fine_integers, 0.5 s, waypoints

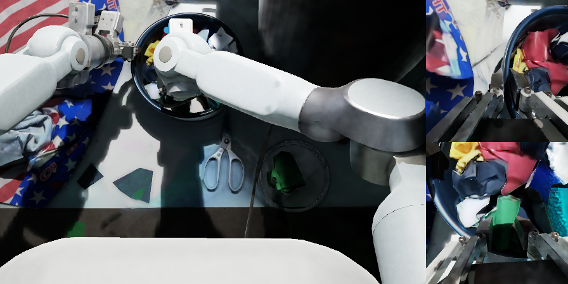R 527 67 88, 20 9 -98, 4 -100 -8, 32. L 628 166 89, 44 -33 -84, -21 -94 26, 11. Camera 87 -10 1174, 29 0 -96, 1 -100 0
52678,6672,8820,-30415,-430,-3092,3240,62755,16586,8859,27389,-2094,6920,1107

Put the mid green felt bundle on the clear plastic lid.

52915,7772,18037,-30171,-526,-3204,0,62758,16599,8860,27378,-2056,6937,0
